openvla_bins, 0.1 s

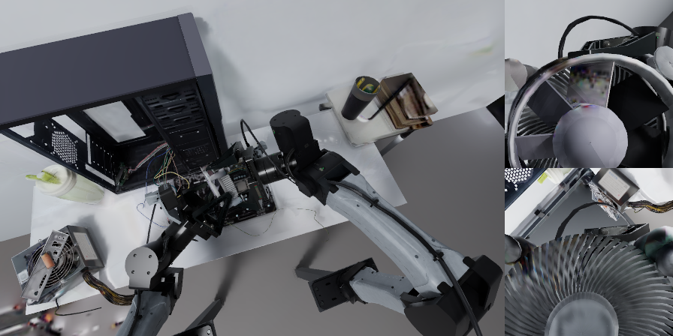R -65 35 503, -93 30 19, 35 84 42, 91. L -74 48 504, 66 -75 9, 41 26 -87, 93. Camera 771, 0 -37 -93

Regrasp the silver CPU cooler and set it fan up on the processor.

127 129 127 128 127 127 255 128 127 129 128 128 127 194
